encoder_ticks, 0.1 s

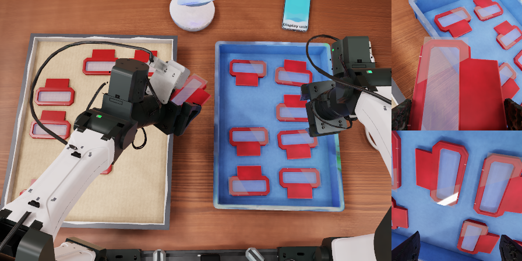R joints 1 92 65 -52 -10 82, 315 -220 109, 17 18 -97, -97 -14 -20, 64. L joints -21 84 50 -14 25 5, 332 52 145, 42 -61 -68, -64 -73 26, 70. Camera 35 22 888, 30 0 -95, -1 -100 -1
2056,3095,2785,1452,1930,2980,64,1809,3004,2611,1892,2332,2107,70

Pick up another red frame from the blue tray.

2025,3137,2790,1387,2003,2989,63,1795,2945,2557,1899,2196,1988,55
